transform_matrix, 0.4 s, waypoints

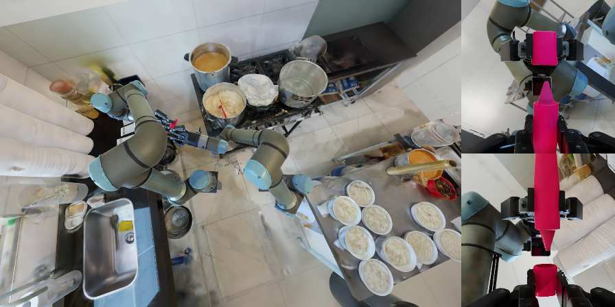R 220 464 375, 16 97 19, -51 25 -83, 24. L 295 470 332, -12 -97 -21, -51 24 -83, 26. Camera -67 105 996, 29 3 -96, 4 -100 -2
right matrix: 0.848 -0.506 0.157 0.220 -0.031 0.247 0.968 0.464 -0.529 -0.826 0.194 0.375; gripper: 0.024
left matrix: -0.852 -0.510 -0.117 0.295 -0.011 0.241 -0.970 0.470 0.523 -0.826 -0.211 0.332; gripper: 0.026

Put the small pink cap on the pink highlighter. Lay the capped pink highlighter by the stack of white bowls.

right matrix: 0.848 -0.506 0.156 0.231 -0.035 0.240 0.970 0.461 -0.529 -0.828 0.186 0.366; gripper: 0.000
left matrix: -0.851 -0.512 -0.117 0.295 -0.011 0.240 -0.971 0.471 0.525 -0.825 -0.209 0.332; gripper: 0.000
